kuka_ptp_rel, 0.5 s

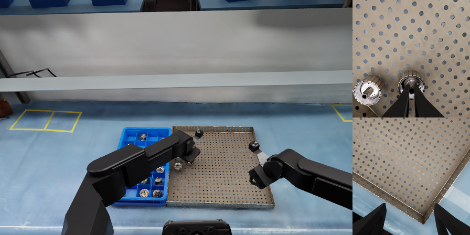R joints -67 61 84 -114 -77 -23 61, 414 -254 140, 29 16 -94, 50 -86 1, 60. L joints 66 -6 -84 54 70 7 -63, 572 -17 41, 19 -17 -97, -66 -75 0, 6. Camera -20 20 843, 73 2 -68, 0 -100 -3

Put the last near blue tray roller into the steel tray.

R: GRIP(60.3)
L: PTP_REL {A1 0.83, A2 -0.62, A3 0.46, A4 1.42, A5 0.21, A6 0.56, A7 -1.04}
L: GRIP(20.0)
